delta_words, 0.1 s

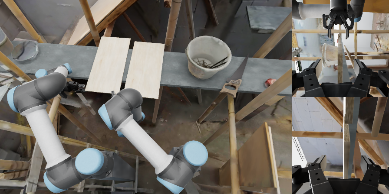R -252 1053 558, -29 -2 96, 0 100 2, 59. L -475 1054 615, 99 0 -12, 0 100 2, 57. Camera 1049, -2 89 45, 100 2 0

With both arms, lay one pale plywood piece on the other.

R left 8 down 4 away 26 tipaway 0 close 32 L right 26 down 4 near 3 tipaway 0 close 30
